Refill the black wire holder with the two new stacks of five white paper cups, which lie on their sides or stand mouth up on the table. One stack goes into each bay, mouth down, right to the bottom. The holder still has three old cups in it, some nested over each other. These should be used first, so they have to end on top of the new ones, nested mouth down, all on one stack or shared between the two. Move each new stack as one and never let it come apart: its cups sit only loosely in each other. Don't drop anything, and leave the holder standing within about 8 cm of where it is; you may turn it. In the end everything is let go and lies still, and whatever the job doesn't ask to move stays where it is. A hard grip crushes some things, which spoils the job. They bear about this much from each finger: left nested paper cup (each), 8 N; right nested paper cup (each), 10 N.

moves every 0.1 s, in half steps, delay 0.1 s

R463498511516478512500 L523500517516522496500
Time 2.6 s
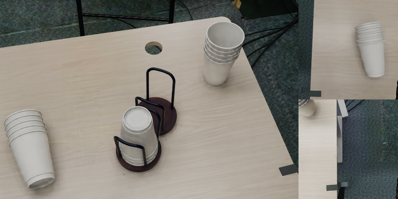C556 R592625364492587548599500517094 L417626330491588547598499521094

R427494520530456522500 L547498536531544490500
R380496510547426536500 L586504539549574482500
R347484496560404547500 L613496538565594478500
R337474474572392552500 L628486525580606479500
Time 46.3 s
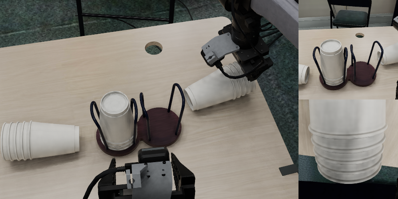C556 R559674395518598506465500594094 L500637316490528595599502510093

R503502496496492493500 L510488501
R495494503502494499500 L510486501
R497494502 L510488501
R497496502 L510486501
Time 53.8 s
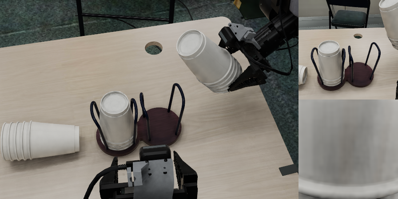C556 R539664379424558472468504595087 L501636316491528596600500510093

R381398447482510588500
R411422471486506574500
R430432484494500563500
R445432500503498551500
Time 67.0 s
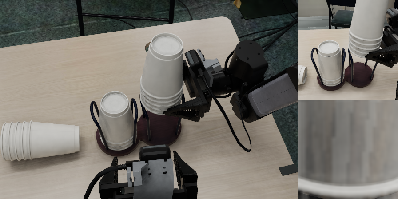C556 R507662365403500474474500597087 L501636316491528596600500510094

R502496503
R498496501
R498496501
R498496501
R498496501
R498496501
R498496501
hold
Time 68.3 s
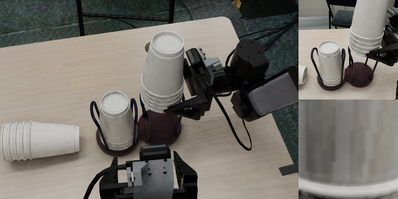C556 R507662366403500475475500597087 L501636316491528596600500510094

R506498506
R506498506
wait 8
R493500492
R487500484500496500500
R490500485
R491500489
R496500493
R498500497500500500500
hold
R497500495
R496500493
R496500493
R497500495
R498500497
R498500497
R498500497
R498500497
R498500497
R498500497
R498500497
R498500497
R500500496
hold
hold
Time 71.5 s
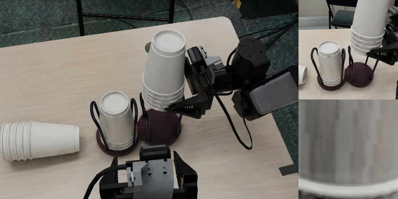C556 R508661366403500475475500597087 L501636316491528596600500510094

R501504497
R501504497
R501504497
R500538500496500497500
R499570503494500494500
R499584503494500494500
R499596503493500492500
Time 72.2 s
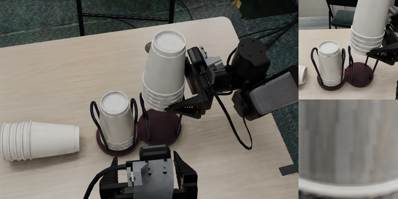C556 R508662367403500475475498597087 L501636316491528596600500510094

R500590500492500493500
R500578500494500494500
R502564499495500496500
R502552499
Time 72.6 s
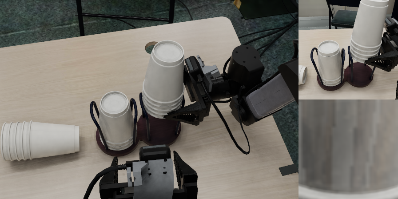C556 R508670367403502475475500597088 L501636316491528596600500510094

R502544499
R502542499
R500524500497502499500
R500506500500502500500
R500508500
R501508497
R501508497
R501508497
R501508497
R502508499
R502508499
R500508500
R500506500
R500506500
R500508500
R500508500
R500506500
R500506500
R500506500
R500524500503500496500
R500540500506500494500
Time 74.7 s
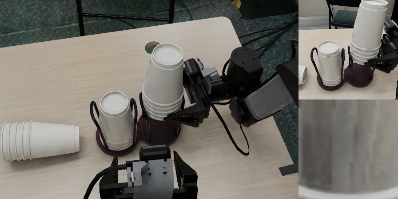C556 R507671367403502475475500597087 L501636316491528596600500510094

R502568499504500495500
R502590499
R502590499495500496500
R502582499493502495500
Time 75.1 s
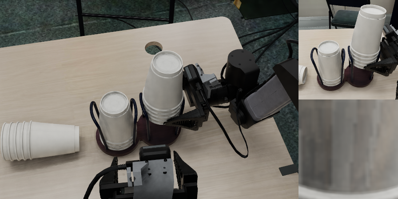C556 R508677366403504475475497597087 L501636316491528596600500510094

R501546502
R499524503
R500524500
R500524500
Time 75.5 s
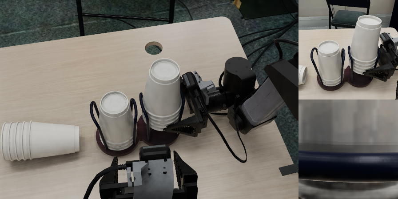C556 R508682366403505476476500597087 L501636316491528596600500510094

R501510502503500501500
R499496503
hold
hold
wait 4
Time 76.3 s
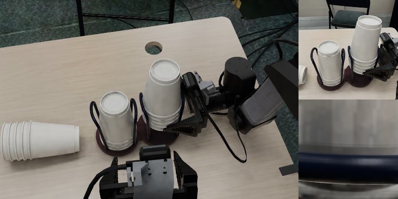C556 R508682366403505476476499597087 L501636316491528596600500510094

hold
hold
R499498503
R499498503
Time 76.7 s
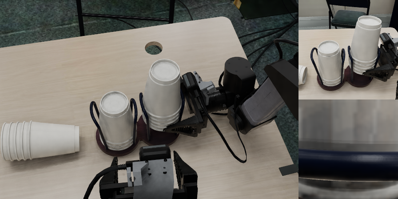C556 R508682366403505476475499597087 L501636316491528596600500510094

R499496503
R499496503
R499496503
R500528500503500501500
R501558497505500502500
R501566497505500502500
R501570497
R500552496
R499532498
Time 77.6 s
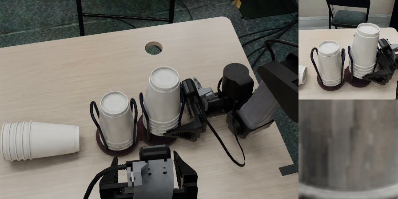C556 R508688366403505476476499597087 L501636316491528596600500510094

R499524498
R499528498
R499514498
R498500501
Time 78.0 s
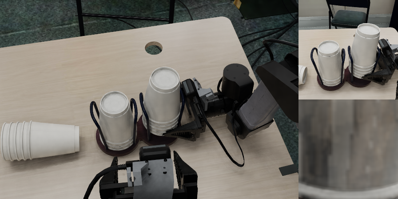C556 R508688366403505476476496597087 L501636316491528596600500510094

hold
hold
hold
hold
hold
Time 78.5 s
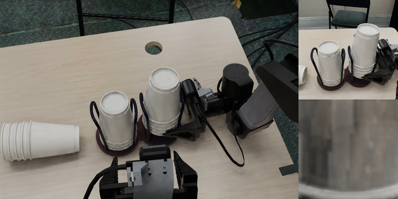C556 R508688366403505476476497597087 L501636316491528596600500510094

R498500501500500500508
R500502500500500500508
R500502500500500500505
hold
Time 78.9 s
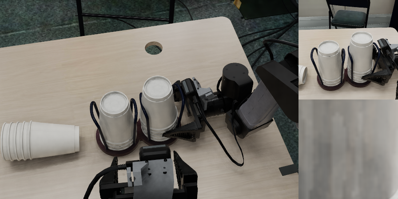C556 R507688367403505476476497597094 L501636316491528596600500510094

hold
hold
R501504497 L498510517485498518500
R503506496497500499500 L497520536468498534500
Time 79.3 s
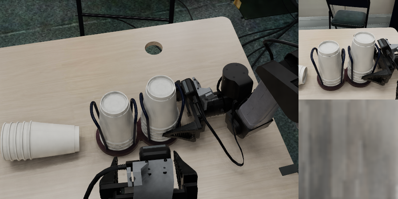C556 R507688367403505476476497597094 L501636316491528595600500510094

R503506496 L504538564440502549494
R503506496 L509560578419510561494
R503506496 L512576583403528560490
R503506496 L514584579393544555494
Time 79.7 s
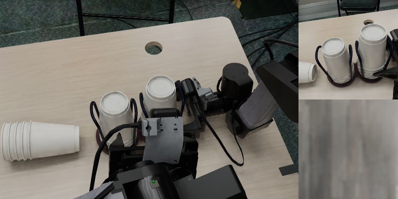C556 R507688367403505476476497597094 L501638329481547586598518512087

R523502504499510498500 L514584570392564539492
R541498512501518497500 L516584562393576525495
R573472521502534499500 L515582544401592507500
R597444535503548501500 L519576535410600490500
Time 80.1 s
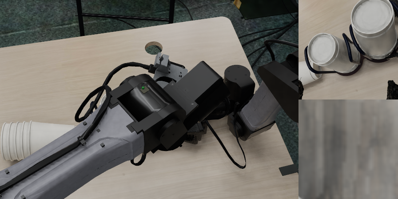C556 R510688366402506479479498598094 L500646346485579560593532481078

R604402539505560504500 L516556525427610472500
R595374539506566506500 L516536525444614456500
R568362531497564502500 L507534526467614441500
R552364528484564500500 L502536529486614430500
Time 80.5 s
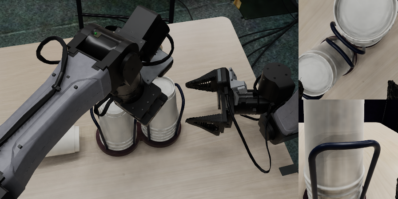C556 R524672370400505507507494600094 L494653355512594531577511437078

R518376513464552497500 L493514516511606425500
R493394499447542495500 L490482506534598422500
R473432476429536491500 L500460500543580428500
R466452464420534487500 L512438500549564436500
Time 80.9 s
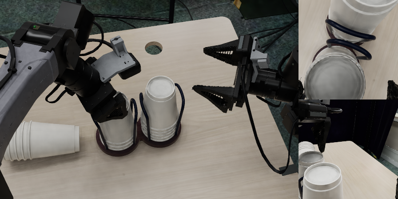C556 R526642369404501528528495596094 L484660358547587515546490412078

R454502459408542478500 L528438501542548452500
R442542461401550470500 L531456494528534464500
R435588453401564457500 L530468492517522472500
R442614445407576444500 L523474492509514479500
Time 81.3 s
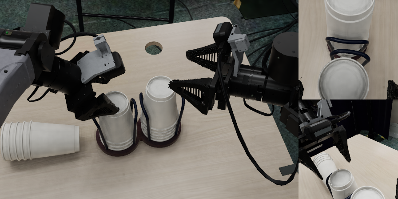C556 R513633357408519535539525588094 L484656359564575518527499404078

R482592430435586440500 L516484500505510484500
R518570426458592436500 L511492508501506490500
R565530427491592443500 L511492508501506490500
R590494432518590449500 L511492508500504488500
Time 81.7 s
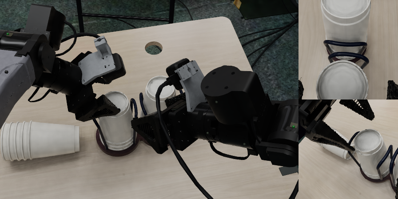C556 R502639337428552546567535565094 L484656359565574517525501403078

R593462444542580465500 L512494505500504488500
R581440457560570480500 L512494505499504489500
R559476479567558486500 L512494505499504489500
R536514491570546486500 L512494505499504489500
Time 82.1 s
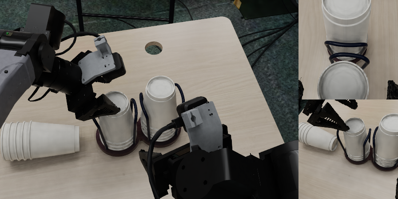C556 R509632320450551570586517549094 L484655359565574518525501403078

R519540505560536489500 L512494505499504489500
R509552509550528491500 L512494505499504489500
R504530511534520499500 L511496503499504489500
R499510510523516504500 L508498502499504489500
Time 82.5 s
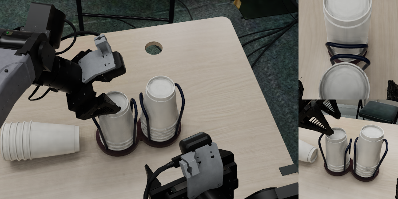C556 R512637318463534586592499540094 L485655360566573517525501403078

R500502509515512506500 L505496502501504493500
R502506508512510500500 L504496503502502495500
R505506509506506499500 L504496503
R508504510503504498500 L504496503
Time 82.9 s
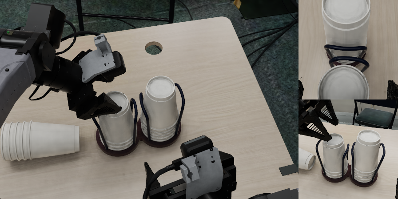C556 R512637318464529589593501537094 L485655360567572516524500403078

R508504510503504498500 L505496502
R508504510503504498500 L503496501
R507506508503504498500 L503496501
R507504508503504498500 L505496502
R507506508503504498500 L504496503
R507506508503504498500 L505496502
R508504510503504498500 L504496500
R508506510503504498500 L503496501
R508506510503504498500 L504496500
R507504508503504498500 L504496500
R507506508503504498500 L504496503
R508506510503504498500 L504496503
R508506510503504498500 L505496502
R508506510503504498500 L507530496499504494500
R507506508503504496500 L510562492496504493500
R507506508504504495500 L509574491494504494500
R507506508504504495500 L508568493495504496500
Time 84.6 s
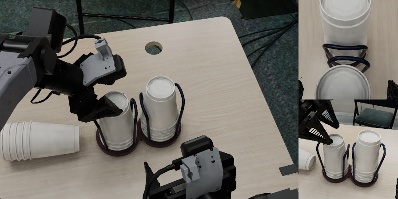C556 R512637318464529589593501537094 L485659359568572515523499403078

R506506506504504495500 L507538501
R507506508504504495500 L507520501502502495500
R506506506504504495500 L505512497
R506506506504504495500 L506512494
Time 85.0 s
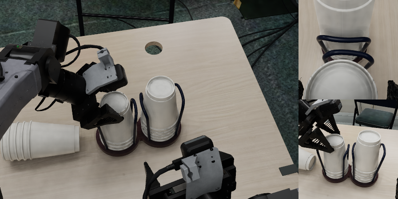C556 R512637318464529589593501537094 L486665360568572515523499403078

R506506506504504495500 L501506497500500500488
R507506508504504495500 L498502501501500502488
R507506508504504495500 L498502501501500502494
R506506506504504495500
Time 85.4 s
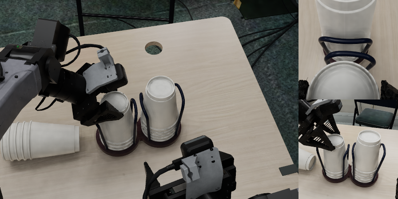C556 R512637318464529589593501537094 L486664360568571516523499403066

R506506506504504495500
R506506506504504495500
R506506506504504495500
R506506506504504495500
R506506506504504495500
R505506504
R505506504
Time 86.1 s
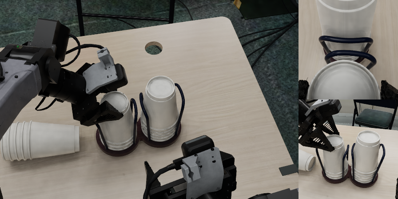C556 R512636318465529589593502536094 L486665360568572516523500403066

R502506503
R502506503
R502506503
R502506503
R502506503
R502506503
R501506502
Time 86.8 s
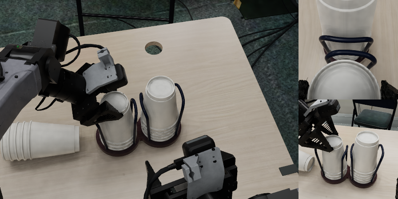C556 R512636319465528589593501536094 L485665360568572516523500403066

R499506503
R499506503
hold
L500500500500500500494
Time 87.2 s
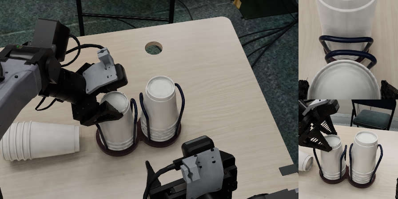C556 R512637319466528590593500536094 L485665360568572516523500403066

L500500500500500500494
hold
hold
hold
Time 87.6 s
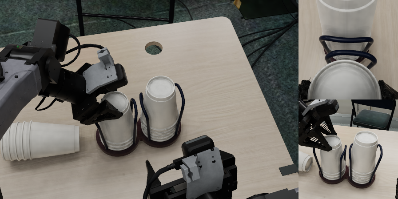C556 R512637319466528590594500535094 L485665360568572516523500403061

hold
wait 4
L500464488498500497500
L500428475498502492500
L498396471496502493500
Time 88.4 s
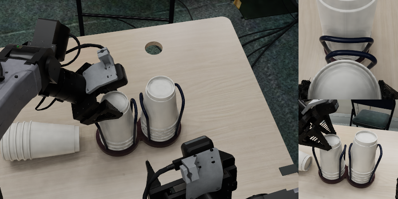C556 R512637319466528590594499535094 L485664361568572516523500403061

L498372467496500493500
L497376470492500493500
L498392471485498494500
L499392469487484498500
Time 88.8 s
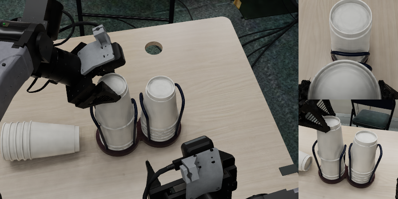C556 R512637319466528590594499535094 L485648362568571518523503403061

L499396466488470500500
L510402481492440498500
L520390498502416495500
L538394511504396491500
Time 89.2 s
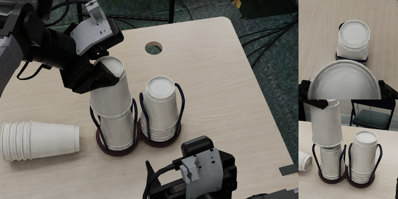C556 R512637319466528590594499535094 L486634361564572527538501408061

L543416524502382487500
L552460544497374486500
L557486562496370489500
L549498560499374494500
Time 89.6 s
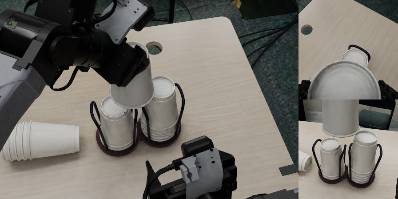C556 R512637319466528590594499535094 L498623359546572552575501434061

L541506553502378499500
L513516536503398501500
L496518525504418503500
L476510515506444503500
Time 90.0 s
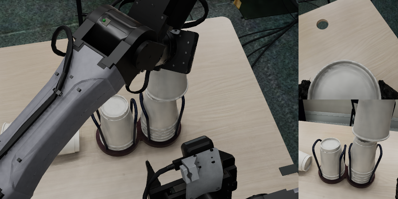C556 R512637319466528590594499535094 L512626366518573566597499474061

L470498512508462502500
L473492506505474502500
L480490504505482502500
L485492502504490503500
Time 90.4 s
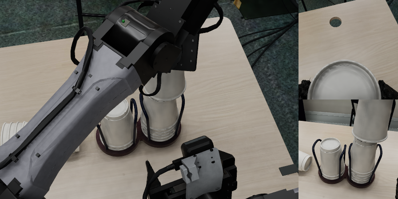C556 R512637319466528590594499535094 L510627368507572569599500490061

L489496504501494502500
L489496504
L491496500
L494496501
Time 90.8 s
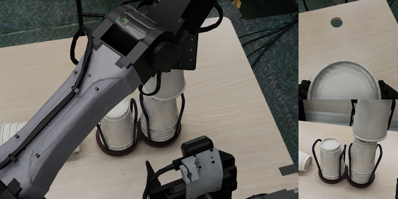C556 R512637319466528590594499535094 L510627368507572569600499491061

L494498501
L494498501
L494498501
L494498501
L494498501
L494498501
L494498501
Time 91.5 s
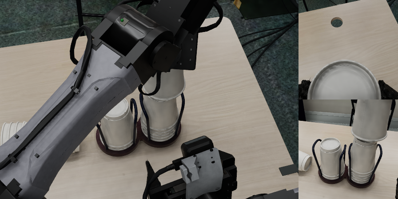C556 R512637319466528590594499535094 L510627367507572569600499491061

L495498503
L495498503
L495498503
L495500503
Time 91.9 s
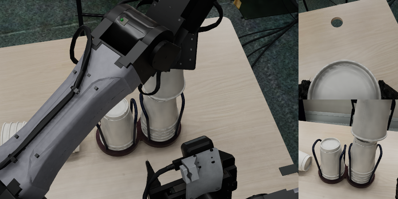C556 R512637319466528590594499535094 L510627367507572569600499491061

L495500503
L489486509511494499500
L485474515521490497500
L486494517520490496500
L487502514523492492500
L489506509524492489500
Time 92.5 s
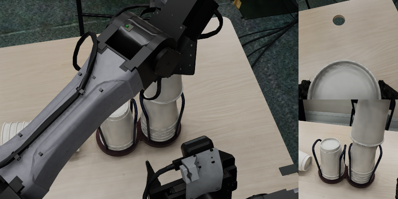C556 R512637319466528590594499535094 L509632368504573569600502492061

L490508508525492488500
L494494506524494489500
L498482501522496490500
L499464503520496491500
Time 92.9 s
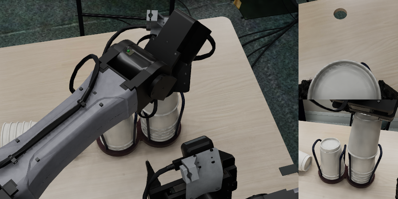C556 R512637319466528590594499535094 L508642367504572570600502492061

L497456502518496492500
L497456502517496493500
L494460501515496494500
L497476502510496497500
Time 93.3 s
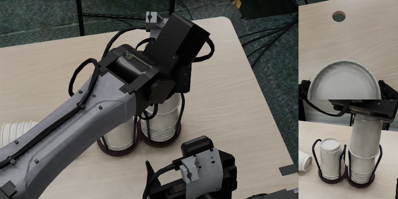C556 R512637319466528590594499535094 L508642368505570571600500493061

L499492503502498499500
L499492503
L499492503
L499492503
L501492502
L501492502
L501492502
L501492502
L501492502
L501492502
L501492502
L501492502
L500494500
hold
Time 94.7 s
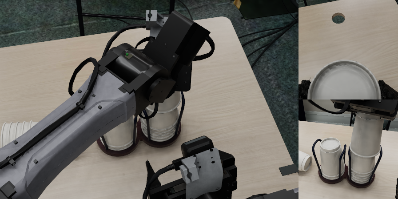C556 R512637319466528590594499535094 L509641368506569572600500493061

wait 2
L498502501501494497500
L498502501501490493500
L500522504497490495500
L504540507494494501500
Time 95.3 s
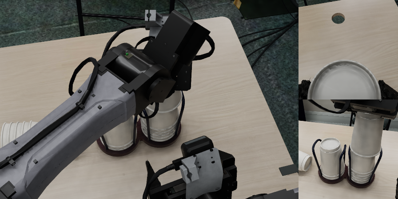C556 R512637319466528590594499535094 L509641368506569572600498494061

L505548509493496504500
L505546509492496507500
L501528506
L499514503
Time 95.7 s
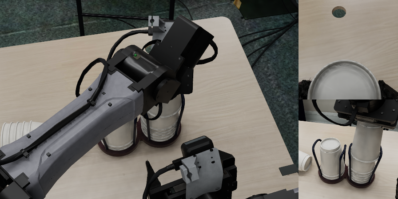C556 R512637319466528590594499535094 L510647369503572569600500496061

L498500501500500500500
L498496501503502501500
L498496501
L500496500
L500496500
L500496500
L498496501
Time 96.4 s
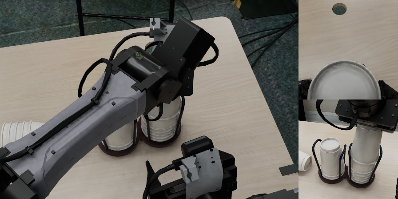C556 R512637319466528590594499535094 L510648369502573568600501496061

L498496501
L498496501
L500496500
L500494500
